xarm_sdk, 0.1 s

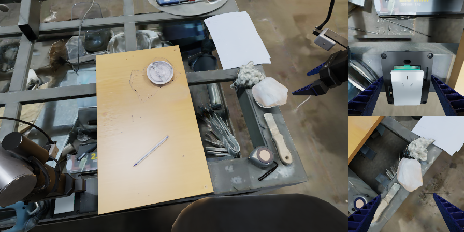R 482 -352 146, 26 41 -88, 70 -70 -12, 103. L 222 355 2, 1 0 -100, 12 -99 0, 92. Camera 134 45 668, 44 -2 -90, -5 -100 0
right.set_servo_cartesian([481.7, -352.0, 145.6, -172.3, -27.9, 41.4])
right.set_gripper_position(845)
left.set_servo_cartesian([221.5, 355.3, 2.4, 179.9, -0.3, 7.0])
left.set_gripper_position(755)

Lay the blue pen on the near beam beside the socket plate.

right.set_servo_cartesian([481.7, -352.0, 145.5, -172.3, -27.8, 41.4])
right.set_gripper_position(850)
left.set_servo_cartesian([222.4, 353.0, 40.8, 179.8, -0.3, 6.7])
left.set_gripper_position(745)
